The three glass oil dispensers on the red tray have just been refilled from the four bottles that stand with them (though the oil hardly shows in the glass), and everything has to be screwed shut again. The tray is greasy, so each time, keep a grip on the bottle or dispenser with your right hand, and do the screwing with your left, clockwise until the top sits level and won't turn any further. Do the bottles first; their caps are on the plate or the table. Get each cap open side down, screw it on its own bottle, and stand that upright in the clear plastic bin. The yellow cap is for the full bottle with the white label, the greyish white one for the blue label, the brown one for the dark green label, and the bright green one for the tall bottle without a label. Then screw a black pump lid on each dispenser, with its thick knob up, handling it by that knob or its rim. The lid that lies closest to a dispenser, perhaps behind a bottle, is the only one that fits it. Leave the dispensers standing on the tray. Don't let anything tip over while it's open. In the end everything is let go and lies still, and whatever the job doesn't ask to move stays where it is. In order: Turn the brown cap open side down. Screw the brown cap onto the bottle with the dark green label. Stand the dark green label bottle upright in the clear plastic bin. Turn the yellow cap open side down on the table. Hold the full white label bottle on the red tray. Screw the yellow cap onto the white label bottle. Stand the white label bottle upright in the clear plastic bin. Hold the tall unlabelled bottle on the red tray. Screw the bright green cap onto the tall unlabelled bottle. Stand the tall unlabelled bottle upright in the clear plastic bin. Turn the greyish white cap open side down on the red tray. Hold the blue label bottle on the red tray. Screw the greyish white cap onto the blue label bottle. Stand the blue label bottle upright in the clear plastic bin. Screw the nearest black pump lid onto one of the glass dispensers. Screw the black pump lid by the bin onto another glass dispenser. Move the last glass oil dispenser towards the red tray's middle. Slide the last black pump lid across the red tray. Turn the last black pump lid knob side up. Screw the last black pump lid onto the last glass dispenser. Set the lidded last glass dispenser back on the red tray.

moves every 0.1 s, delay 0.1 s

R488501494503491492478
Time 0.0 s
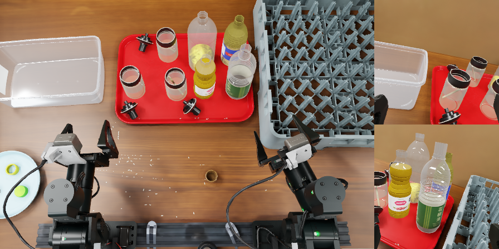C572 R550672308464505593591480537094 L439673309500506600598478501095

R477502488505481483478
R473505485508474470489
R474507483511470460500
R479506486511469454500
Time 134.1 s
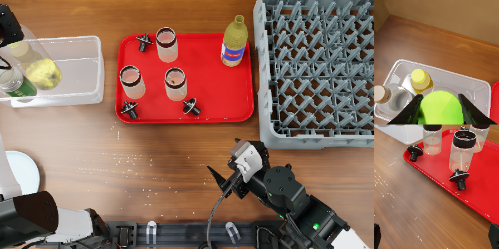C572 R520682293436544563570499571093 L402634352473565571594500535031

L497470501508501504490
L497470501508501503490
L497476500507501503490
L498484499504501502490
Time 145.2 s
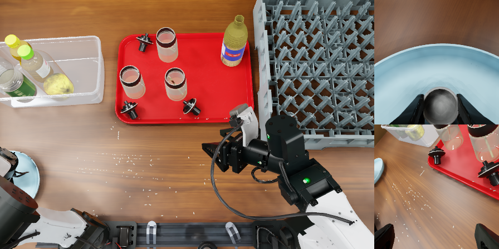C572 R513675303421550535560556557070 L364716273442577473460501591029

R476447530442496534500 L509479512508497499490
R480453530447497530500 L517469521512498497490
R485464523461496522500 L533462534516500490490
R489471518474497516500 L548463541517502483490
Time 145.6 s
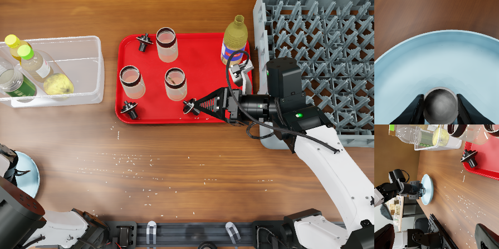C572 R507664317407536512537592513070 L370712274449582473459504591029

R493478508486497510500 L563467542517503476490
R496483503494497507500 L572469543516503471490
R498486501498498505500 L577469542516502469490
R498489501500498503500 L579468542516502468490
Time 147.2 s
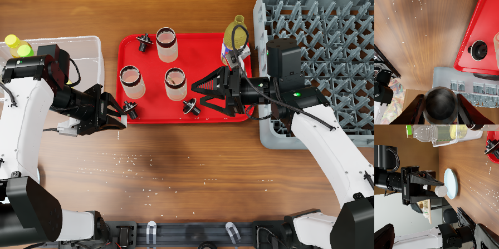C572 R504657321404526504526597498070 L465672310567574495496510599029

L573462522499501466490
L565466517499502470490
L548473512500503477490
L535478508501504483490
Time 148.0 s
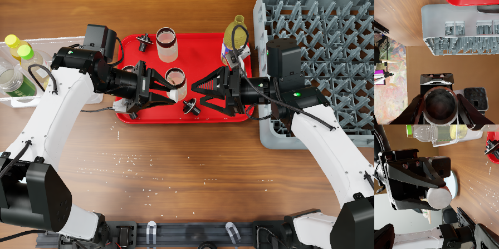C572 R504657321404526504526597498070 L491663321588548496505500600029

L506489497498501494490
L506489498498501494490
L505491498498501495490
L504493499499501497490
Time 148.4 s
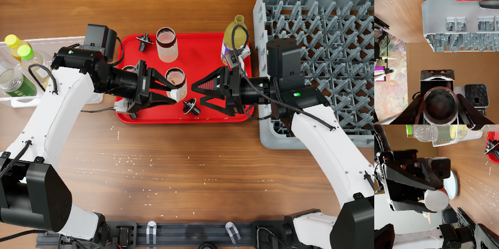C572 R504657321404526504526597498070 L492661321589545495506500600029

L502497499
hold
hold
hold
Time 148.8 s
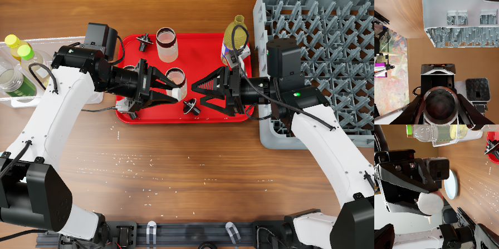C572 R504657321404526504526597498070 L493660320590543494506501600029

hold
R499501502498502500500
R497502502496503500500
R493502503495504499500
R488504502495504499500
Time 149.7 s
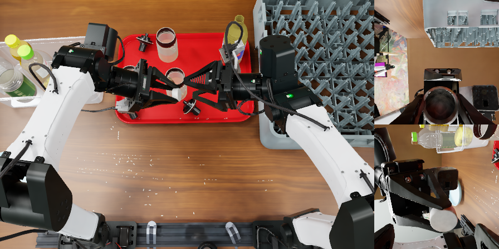C572 R499655324403525508525597499070 L493660320590543494506501600029

R486515495496500499500
R490515494496500499500
R494513494496500499500
R496514493496500498500
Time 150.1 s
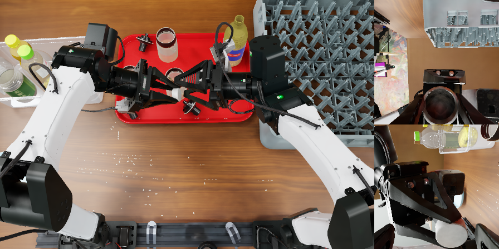C572 R495655324403523508524597501070 L493660320590543494506501600029

R497515494496500498500
R497514494496500498500
R497514494496500498500
R497514493496500498500
R498512495496500499500
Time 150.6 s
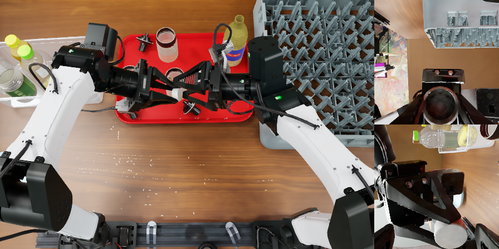C572 R494656323403524508524597500070 L493660320590543494506501600029

R499507497
R500503499
hold
hold
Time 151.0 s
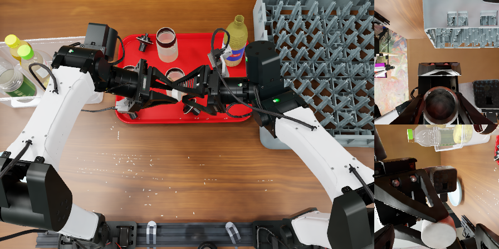C572 R494659323404525507525597497070 L493660320590543494506501600029

hold
hold
R500499500501500500460
R500499500501500500460
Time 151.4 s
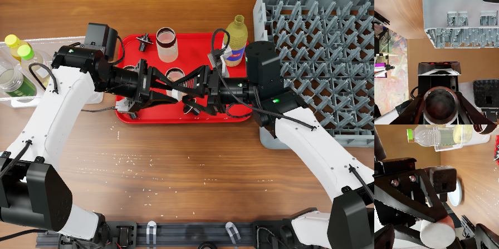C572 R494659323403525507525597497060 L493660320590543494506501600029

R500499500501500500460
R500498499501499500469
R500498499501499500472
R500497499501499500472
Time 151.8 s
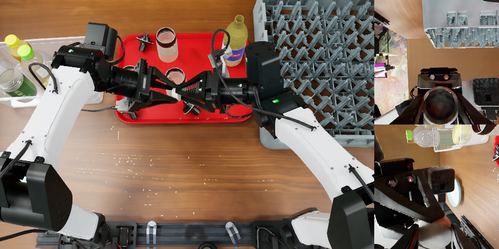C572 R494659323404526508525597496029 L493660320590543494506501600029

R500497499501499500472
R499497499
R500497500
R499497500
R499497500
R499497500 L500500500500499500522
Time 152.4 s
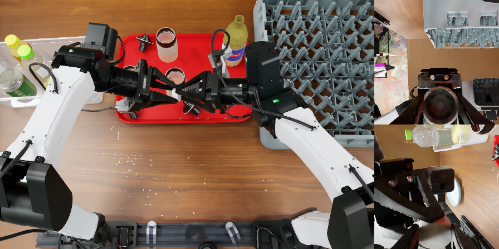C572 R494659323404526507526597496029 L493660320590543494506501600029

R499497500 L500500500500499500522
R499497500 L500501499499500500518
R500497501
R500497501
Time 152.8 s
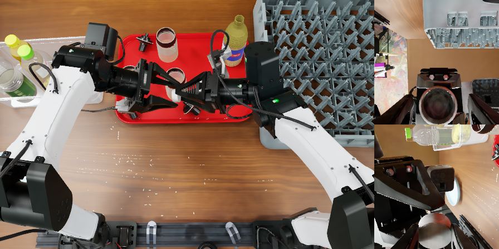C572 R494659322404526507526597498029 L493660320590543494506501600050

R500497501
R500497501 L499501500503501500500
R500497500500500501490 L498501500506502500500
R504498503503501500490 L488505501514506507500
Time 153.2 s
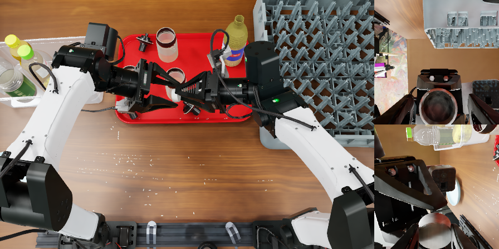C572 R494659322404526507526597498029 L493660320590543494506501600050

R509498505505503498490 L477509501521509513500
R515510509503510489490 L457512496527515525500
R519521512501517481490 L440514495531519534500
R516538508496525469490 L429515488535525542500
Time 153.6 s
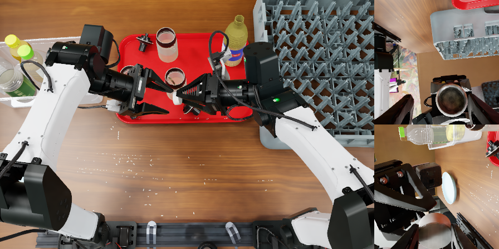C572 R496662321406532507532595493029 L486663317582556491517492598050

R511551502492529460490 L424515481538529546500
R497560490489529456490 L421510475540533549500
R490564486488529454490 L420508472540534550500
R483570483487528454490 L421514468536535551500
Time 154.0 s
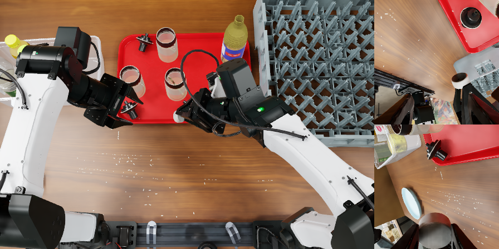C572 R494678314428568514563573473029 L466666310550586500549472583050

R481577482486527454490 L422517470535536552500
R484574479488523455490 L427517472534537550500
R485568478490519458490 L432515472533537549500
R492554484495514467490 L441513477530530544500
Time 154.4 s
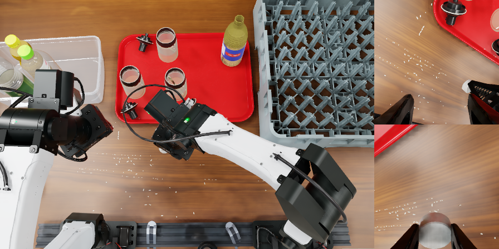C572 R484702301472596502584525453029 L447670301514594530584473547050

R498544489498510475490 L449511481527524538500
R506529497501507484490 L458508487519512529500
R507521503503505491490 L465506491512504521500
R508514506504504494490 L477503496505501514500
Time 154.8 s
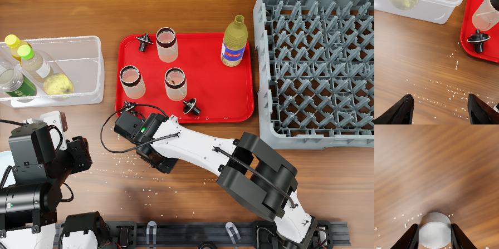C572 R481715295496600496584501446029 L431672296490578562597492525050

R508512506503503495490 L486504497501501509500
R508511505503502495490 L492502498500501506500
R508511505503502495490 L493501498500500504500
R508511505503502495490 L494501499500499504500
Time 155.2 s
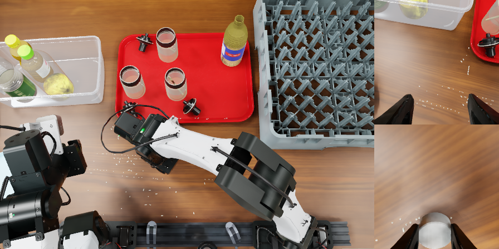C572 R481716295496600496584501446029 L429673295488577562597497523050

R508511505503502495490 L495501499500499503500
R508511505503502495490 L495501499
R508511505503502496490 L496501499
R508510505503501496490 L497501499
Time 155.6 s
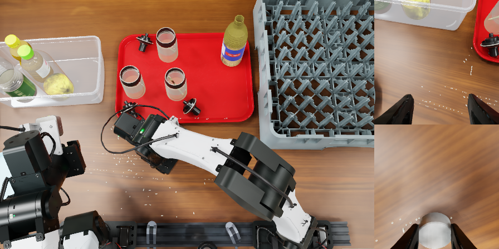C572 R481716295497600496584501445029 L428673295486577562597499524050

R507510504502501496490
R507510504502501496490
R507510504502501496490
R507510504501501497490
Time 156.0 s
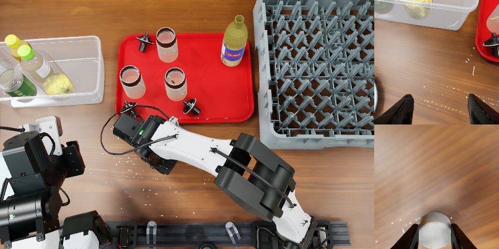C572 R481716295497600497583501445029 L427673295485577562597500524050

R507510504501501497490
R507510503501500497490
R507510503501500497490
R507510503501500497490
R507510503501500497490
R507510503501500497490
R506509503501500497490
R505507503501501497490
R503504502501501497490
R501501502501501497490
R501499502501500497490
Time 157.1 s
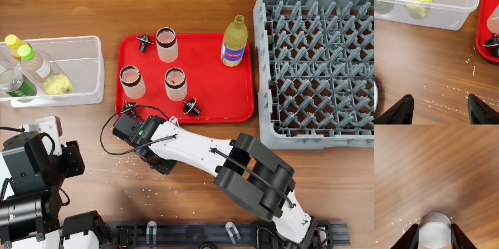C572 R481716295498600497583500444029 L427673295485577562597500524050

R501497503
R501497502502500499540
R502497502502500499540
R501496502502500500535
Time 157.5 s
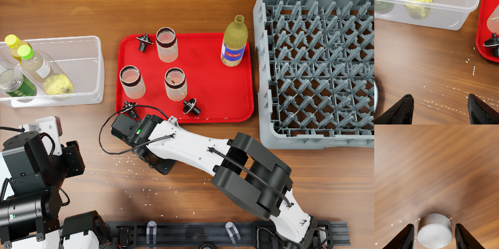C572 R481716295500600498583499444051 L427673295485577562597500524050

R499493501501500501506
R503485505503499499500
R506476509506498498500
R520465519514495495500
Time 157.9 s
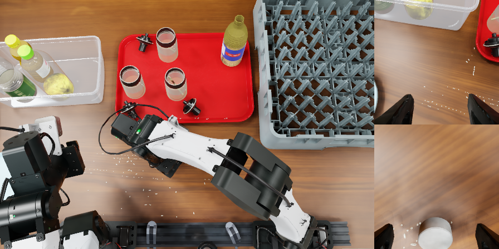C572 R481715296502600500583498444071 L427673295485577562597500524050

R534457528520493492500
R553451536527490488523 L502501502500494494500
R569452539531488484522 L503503504500487489500
R581460543532487481511 L515510510496480478523
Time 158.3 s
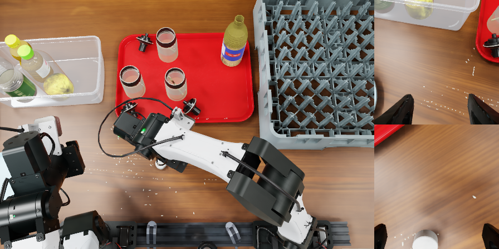C572 R491707302511598519587500450088 L427673295485577562596497527050

R584464545533486479500 L526515516492475470523
R580468545530484477500 L542522520486470466511
R576471544528484475500 L553522523483466465500
R564479548525485475500 L561523519480462470500
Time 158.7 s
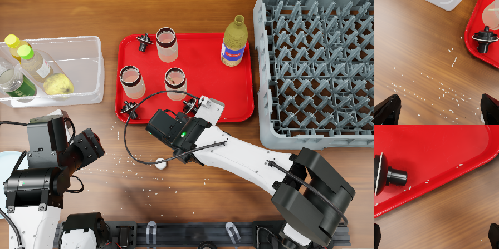C572 R513699316521583551592501460093 L438682298497588547586478546072

R556485549522486475500 L565525515478459475500
R542490552520488476500 L568528506478458484500
R533493552518489477500 L569529500478458490500
R522497553516490478500 L563528493481465497500
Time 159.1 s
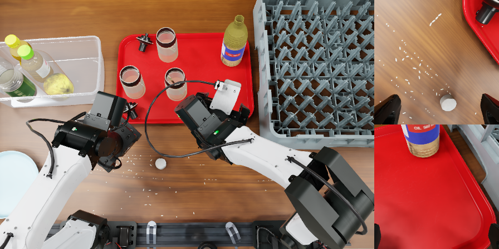C572 R524695337524560577595502469093 L459695299505598518562483576072

R518508551513491476500 L558527489484472501500
R514509546511494480500 L546518490490482502500
R512505543512496485500 L536512493494489502500
R510498532510498491500 L522503499498493500500
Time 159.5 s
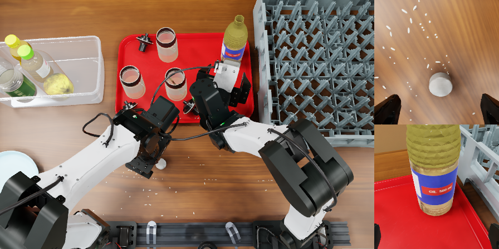C572 R526694357524535590596500474093 L475706294499600499545501590072

R507491525509499495500 L515498502500496499500
R503488515505498497500 L511496504
R501489509503498498500 L511496504
R500492505 L510495504
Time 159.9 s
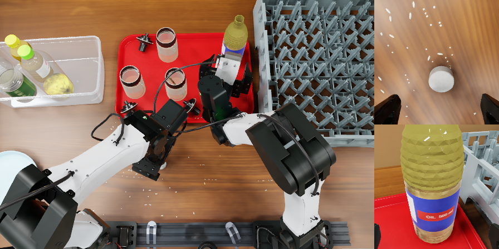C572 R529695363526526593596498473093 L478707293498600498540503592072

R500493505 L510495504
R500493504 L507497503
R500492504 L504499500
R499493504
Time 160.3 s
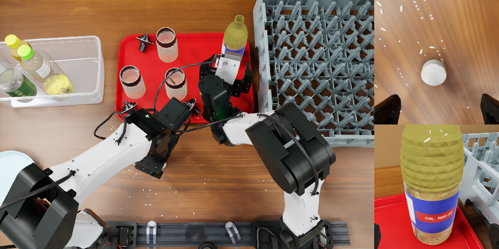C572 R529694364527525593596497473093 L480706294499600499540501592072

R498493503
R499493502
R499494501
R500494501
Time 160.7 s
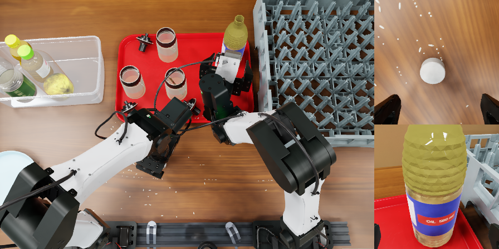C572 R529694365525525593597496475093 L481706294499600499540501592072

R500494500
R500494500
R500494500
R500495500
R500496500
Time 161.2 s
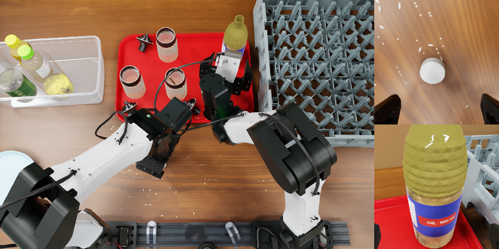C572 R529694365525525594597497475093 L481706294499600499540501592072

hold
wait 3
R499499502 L498502499
R497499505500499500500 L496504497
R497500513 L492512494499501501500
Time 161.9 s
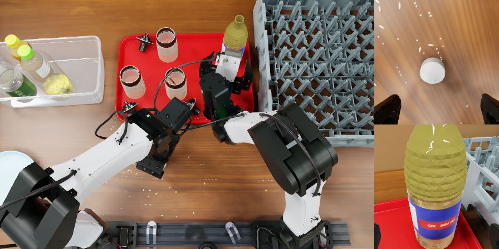C572 R528692365525524594597498475093 L481706294499600499540501592072

R498504520498498499500 L489520491
R503511527497498498500 L487529488497500503500
R506521529495498497500 L487533489497500503500
R507530524494499496500 L490529492497501502500
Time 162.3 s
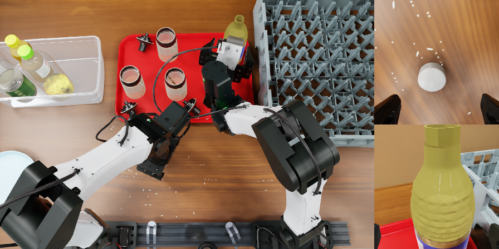C572 R529686373524520595597502475093 L481711294501600500540499592072

R507532519494499496500 L492524494497501502500
R504529512494499497500 L493516495
R502527508494499497500 L492513494
R500525503495499497500 L491509493
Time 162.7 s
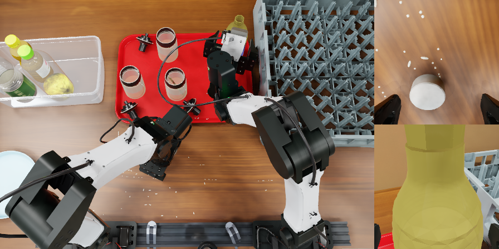C572 R532688379525521594596502474093 L481716294501600500541500591072

R499526501494499497500 L490508493
R500527500494499497500 L490508492
R500525500494499497500 L490508492
R499525499494499497500 L490508492
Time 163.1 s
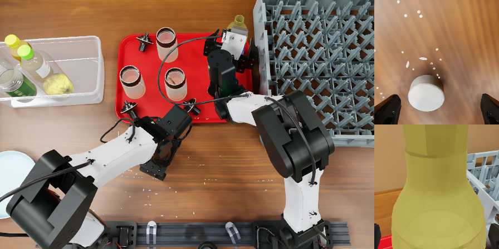C572 R532688379525521595597502474093 L481716294501600500541500591072

R500525500494499497500 L492505495
R500521499495499497500 L495503498
R500513499497500498500 L498502499
R500505500 L499501499
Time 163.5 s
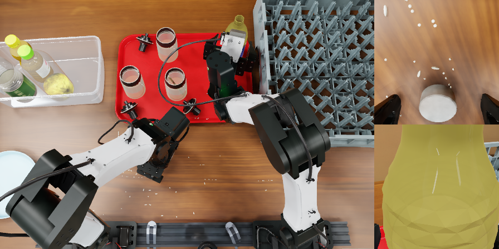C572 R532694379525524594597499475093 L479718293499600498541502591072

R500502500
hold
hold
hold
R500500500500500500460 L500500500501500500460
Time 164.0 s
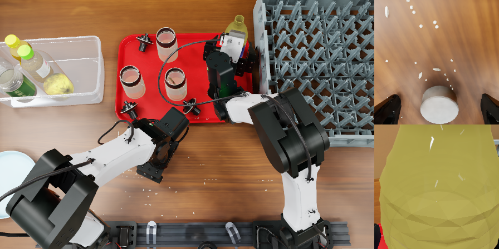C572 R532694379525525594597498475093 L479718293499600498541502591072

R500500499500500500460 L500500500501500500460
R500500499500500500460 L500499500501500500460
R499501499500499500460 L500499500501500500467
R499500499500499500460 L500499500501500500472
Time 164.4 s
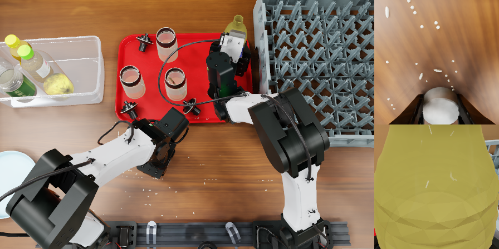C572 R532694379526525593597498474063 L479718293499600498541502591029

R499501499500499500460 L500499500501500500472
L500499500501500500472
hold
hold
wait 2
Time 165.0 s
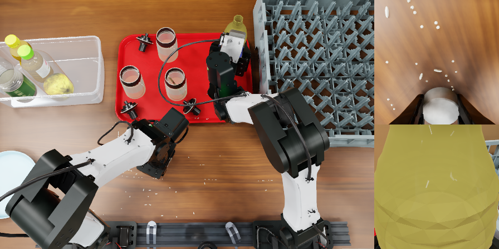C572 R532694379526525593597498474063 L479718293499600498541502591029

R500498499 L501494502
R500496499501500501490 L502488504502499499490
R500485500 L501474502503498498490
R499474500502500502490 L500461499504498497490
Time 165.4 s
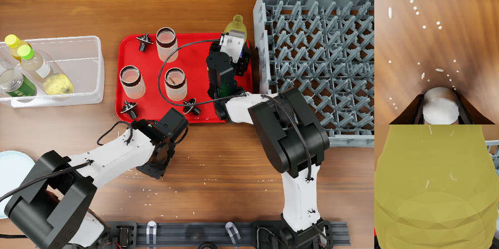C572 R532694380525525593597497474063 L478717292499600498541502591029

R497457497502498502490 L496447493505501497490
R495441494503496502490 L492439489507503497490
R488430483505492503490 L480439490508509499490
R484420473508489504490 L470443493509514500490
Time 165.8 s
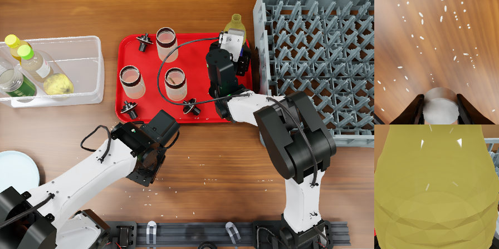C572 R531692378522531592597493479063 L472702285498600498542502591029

R478419457509486505490 L457452504511517502490
R470424447508482505490 L447457514512518503490
R464433440507478505490 L443461521514518504490
R463438438507476505490 L442462523515518504490
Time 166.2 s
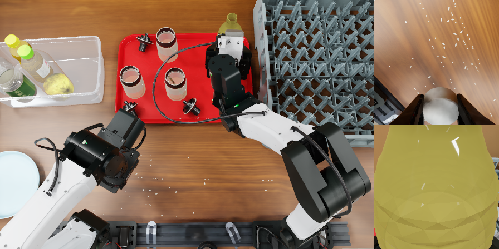C572 R524676364507530595600495495063 L457688283498600507549495587029

R458450437505472504490 L444464524516514504490
R454461437504469504490 L446465524516511505490
R448477436503464504490 L455470519513507504490
R445489435503460503490 L463473518512504503490
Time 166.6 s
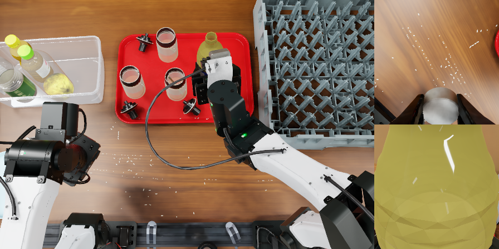C572 R511667344477531592597496525063 L437680289494597522551484584029

R446497438503460503490 L477479514510503502490
R447498441503461505490 L487482512508502501490
R448497447504465506490 L496485510506503500490
R448497450504469506490 L498486510505502500490
